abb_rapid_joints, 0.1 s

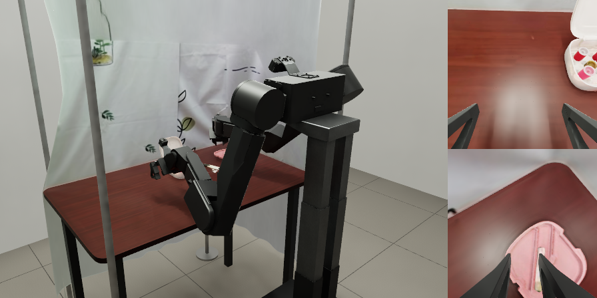R joints -47 -6 17 -45 -4 -51 59, 640 -186 61, 47 -35 -81, -58 -81 2, 31. L joints 7 -18 -10 106 15 14 -60, 465 245 85, 77 0 -64, 0 -100 0, 97. Camera -768 982 699, 72 -61 -34, -65 -76 0
T_ROB_R: MoveAbsJ [-47.3,-5.6,17.0,-45.1,-4.4,-51.3,58.6], vmax, fine, tool0;
T_ROB_R: g_MoveTo 31.1;
T_ROB_L: MoveAbsJ [7.2,-17.7,-10.2,106.2,14.8,14.2,-60.1], vmax, fine, tool0;
T_ROB_L: g_MoveTo 97.4;

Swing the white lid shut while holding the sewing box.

T_ROB_R: MoveAbsJ [-48.1,-5.2,15.1,-43.5,-2.6,-43.0,55.7], vmax, fine, tool0;
T_ROB_R: g_MoveTo 32.5;
T_ROB_L: g_MoveTo 100.0;
